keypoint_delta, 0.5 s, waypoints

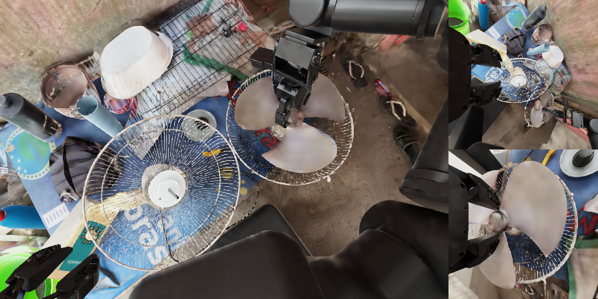R 212 692 323, 20 97 -17, 65 0 76, 65. L -256 478 -50, 19 80 56, 97 -7 -24, 39. Camera 793, 1 95 30, 100 -1 0

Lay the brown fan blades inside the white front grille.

R501539499507499508493499492 L500500500505500499496501501
